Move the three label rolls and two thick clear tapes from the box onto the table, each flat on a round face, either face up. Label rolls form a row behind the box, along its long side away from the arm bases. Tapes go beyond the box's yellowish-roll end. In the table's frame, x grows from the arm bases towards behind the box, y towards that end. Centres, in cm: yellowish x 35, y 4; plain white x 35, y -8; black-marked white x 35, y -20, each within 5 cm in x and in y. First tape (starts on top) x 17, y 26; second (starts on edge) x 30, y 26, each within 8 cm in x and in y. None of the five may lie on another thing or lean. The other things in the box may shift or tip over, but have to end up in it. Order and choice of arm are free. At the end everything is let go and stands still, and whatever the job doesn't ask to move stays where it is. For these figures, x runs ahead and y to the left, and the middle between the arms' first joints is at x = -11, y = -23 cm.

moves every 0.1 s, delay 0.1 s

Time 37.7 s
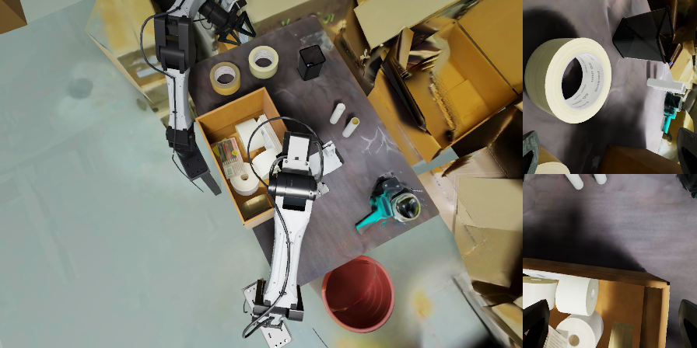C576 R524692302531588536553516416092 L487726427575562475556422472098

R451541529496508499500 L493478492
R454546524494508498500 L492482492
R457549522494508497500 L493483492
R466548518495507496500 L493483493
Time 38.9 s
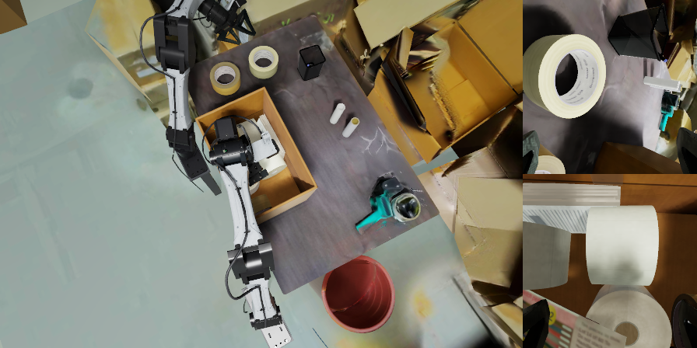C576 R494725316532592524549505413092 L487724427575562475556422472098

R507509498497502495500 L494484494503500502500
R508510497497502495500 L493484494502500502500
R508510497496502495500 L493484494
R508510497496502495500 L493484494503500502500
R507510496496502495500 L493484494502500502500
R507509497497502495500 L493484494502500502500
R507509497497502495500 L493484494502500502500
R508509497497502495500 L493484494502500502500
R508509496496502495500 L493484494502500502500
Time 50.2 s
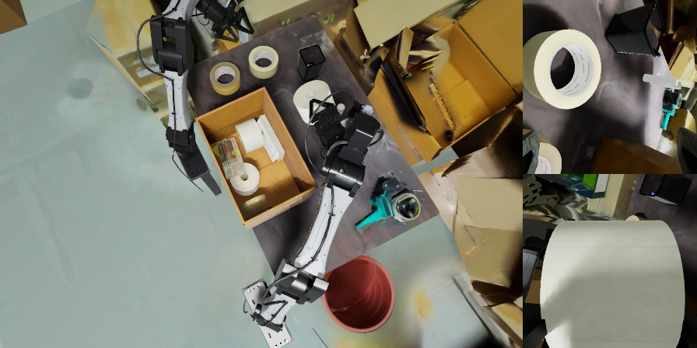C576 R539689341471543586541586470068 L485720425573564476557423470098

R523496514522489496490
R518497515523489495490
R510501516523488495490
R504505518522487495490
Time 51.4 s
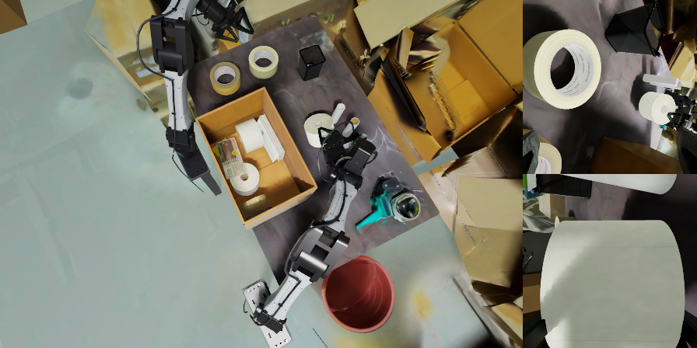C576 R551743344467547582532587463068 L485720425573564476557423470098

R487460515523488494490
R487457515521488495490
R487478509513491498490
R487499504506493501490
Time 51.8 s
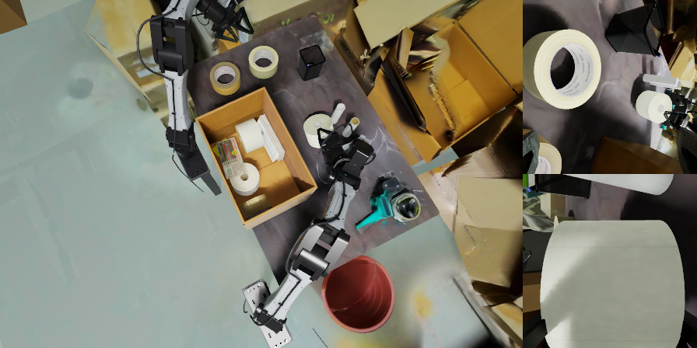C576 R551744345467546583533588465068 L485720425573564476557423470098

R487499505506493501490
R487498505506493501490
R487498505506493501490
R487498505506493501490
R487498505506493501490
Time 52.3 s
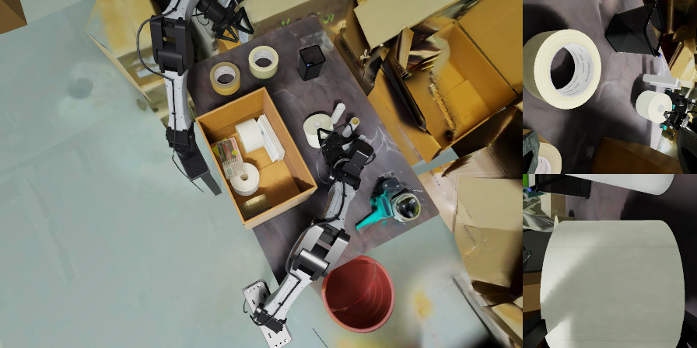C576 R551744345466545583534588466068 L485720425573564476557423470098

R488497504505493501490
R489497503504494501490
R490496502503495500490
R491496501502496500490
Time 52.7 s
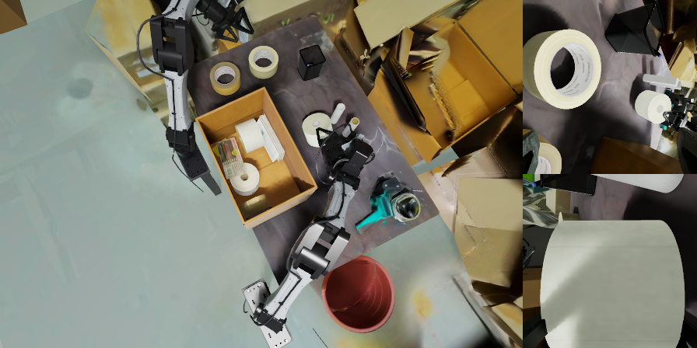C576 R550744345464542583534589470068 L485720425573564476557423470098

R492496501502497500490
R492496501502497500490
R492496501502497500490
R492496501501497500490
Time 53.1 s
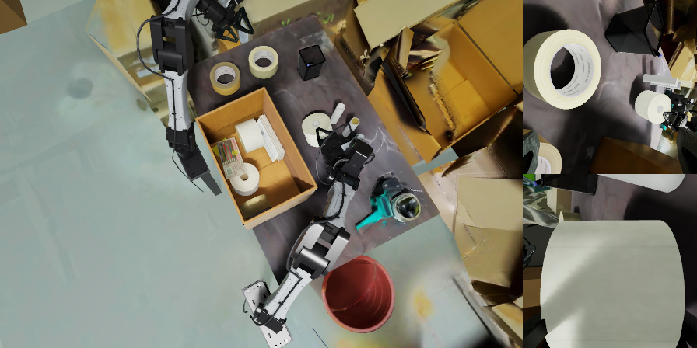C576 R550744345464542583534589470068 L485720425573564476557423470098

R492496501501497500490
R492496501501497500490
R492496501501497500490
R492496501501497500490
R492496501501497500490
R494497498500497501517 L494492498507502501500
R497498495499497501517 L488484497513505502500
R500500493499498501530 L480469492523507504500
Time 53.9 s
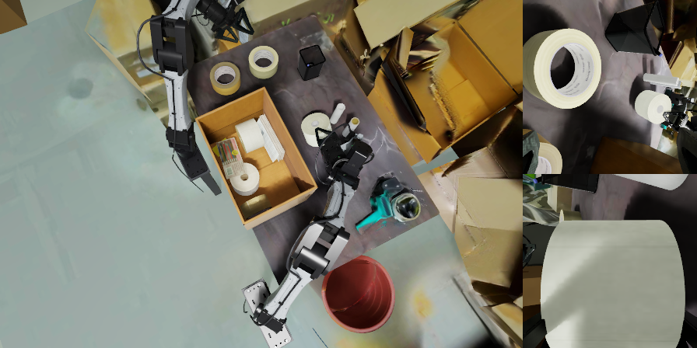C576 R548744345462542583535589471083 L485721425573564476556424468098

R506501492499499501515 L473451488532508505500
R513501488500500501508 L471437480539510506500
R519501485 L472431476543512507500
R526499479 L479440470541515509500
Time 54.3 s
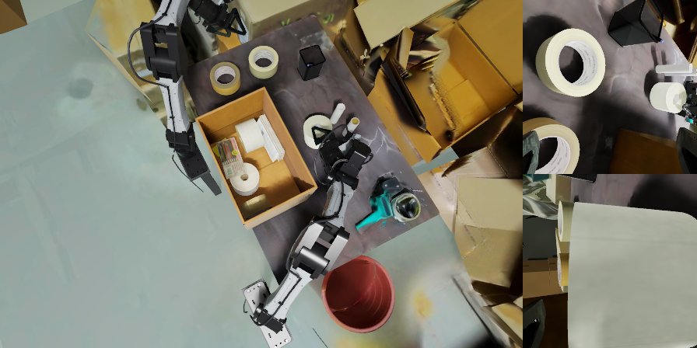C576 R547746344459542581534589471098 L477707420569572490555439443098

R534495475 L485451467538516511500
R539482474500503499500 L494463463534519511500
R539469474500503498500 L502469459532522512500
R528455481500503498500 L512474455530526511500
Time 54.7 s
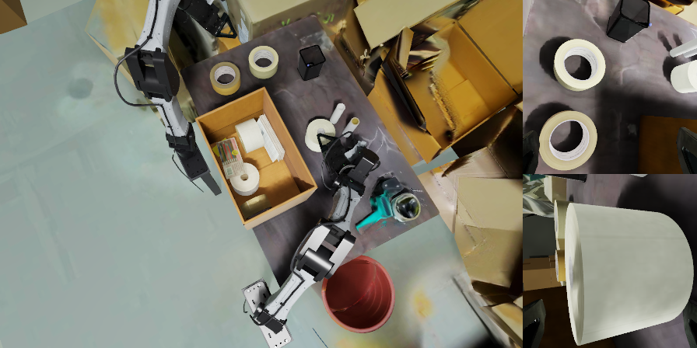C576 R554748337458542580533590471098 L474695410562578504547467418098

R520443487499503499500 L515477453529527511500
R512431492 L515481453527528510500
R510424492500503498500 L515484453526528509500
R508428491501503498500 L514488454525529508500
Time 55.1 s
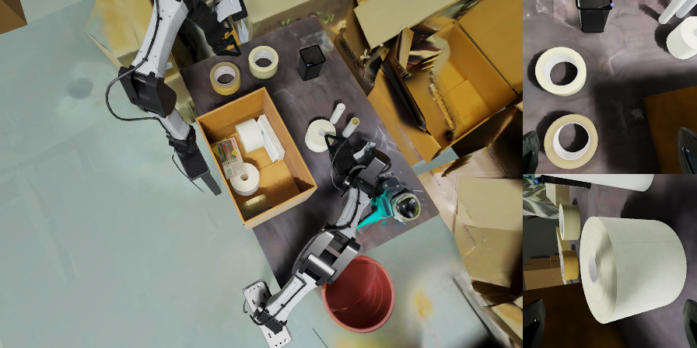C576 R557738336458543580533590470098 L482691394556583504520491402098

R508435491501503498500 L512491454524529508500
R508446491501503498500 L510493455523530507500
R509452491501503498500 L509495455523530507500
R509461491501503498500 L506498456522530506500
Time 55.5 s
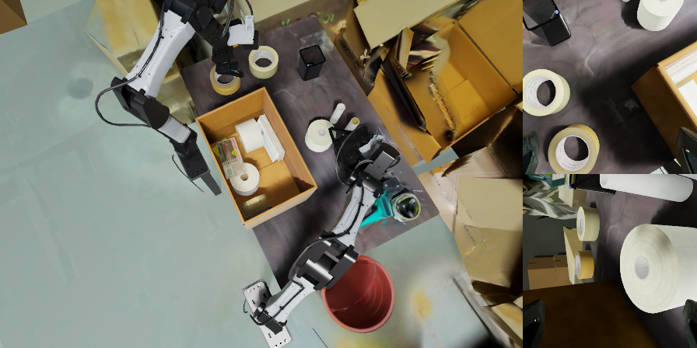C576 R557727337458542580533590471098 L487691378550586499485508401098

R509465491501504498500 L504500456522529506500
R508468491501504498500 L501502459522529506500
R509468491502504498500 L500504461522528505500
R509468491502504497500 L497508466522527506500
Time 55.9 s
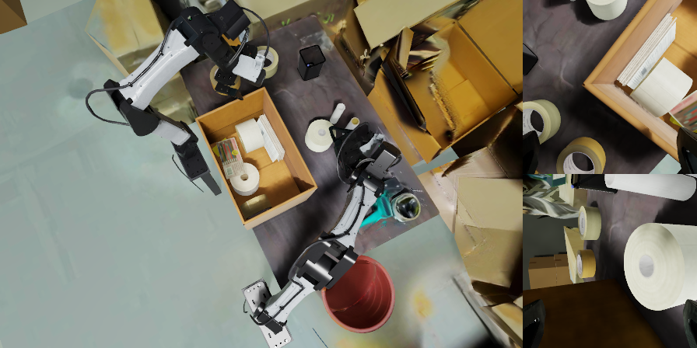C576 R557726336457542580533590470098 L490695361541591495450518415098

R509468491502504497500 L496511469522526506500
R509469491502504498500 L496517474523524507500
R509470491501504498500 L495522478524522507500
R509471491501504498500 L497529484524519507500
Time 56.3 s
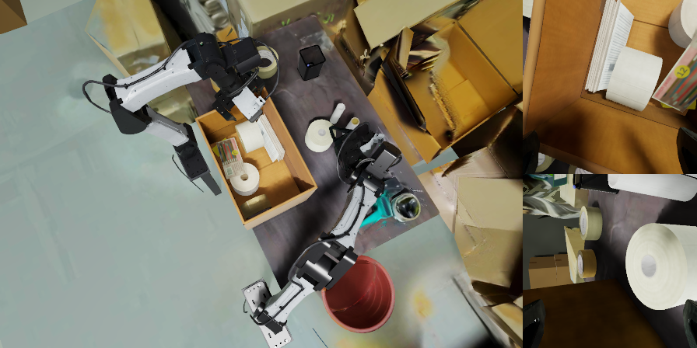C576 R557725336457542580533590471098 L487705346525597497422518440098

R509471492501504498500 L500532489524517505500
R510471492502504498500 L504531496521512502500
R510471492502504498500 L508527500517508498500
R510471492502504498500 L511518505512503495500
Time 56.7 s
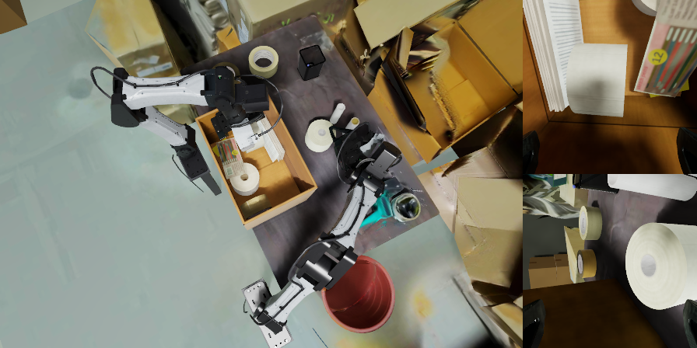C576 R557725336457542580533590471098 L483719340510599509409513461098

R509470492502504498500 L511513506507500494500
R509471492502504498500 L512503507505498492500
R508473493501503498500 L512498506504498492500
R508478493500503498500 L511494506504498492500
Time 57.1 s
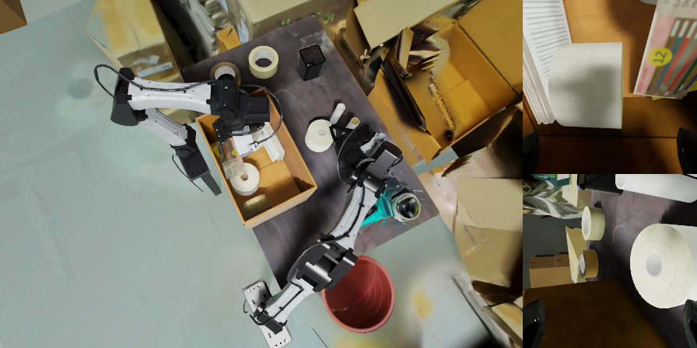C576 R557722336458541581534590472098 L484724340509599512408513463098

R509482493500503499500 L510493505504498492500
R509483494500503499500 L509493505504498493500
R509482494501503498500 L508493506504498493500
R509482494501503498500 L508493505504498493500
